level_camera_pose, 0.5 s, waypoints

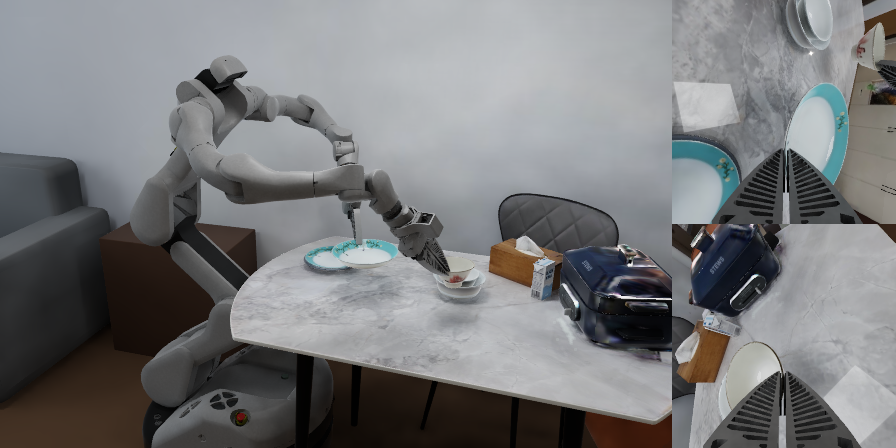R 290 689 1520, 61 77 19, -45 53 -72, 4. L 73 729 1842, 11 71 -69, 8 -70 -71, 4. Camera 851, 0 34 94, 100 0 0
R573672630561577519455553428004 L518682711511571431508430429004

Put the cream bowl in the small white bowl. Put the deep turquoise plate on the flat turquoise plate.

R584674658555579527464552422000 L501690744508574433509432427000
